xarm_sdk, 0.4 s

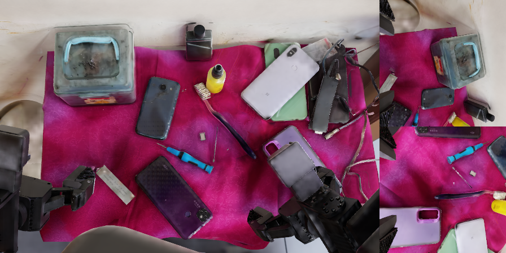R 251 -140 59, 29 25 -92, 65 -76 0, 82. L 269 230 158, 57 -9 -82, -15 -99 0, 82. Camera 157 7 912, 23 2 -97, 7 -100 0
right.set_servo_cartesian([250.5, -140.4, 59.3, -179.9, -22.7, 40.6])
right.set_gripper_position(850)
left.set_servo_cartesian([268.6, 230.1, 158.0, 179.9, -35.1, -8.3])
left.set_gripper_position(850)

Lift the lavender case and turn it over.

right.set_servo_cartesian([263.5, -186.2, 62.4, -180.1, -21.8, 39.4])
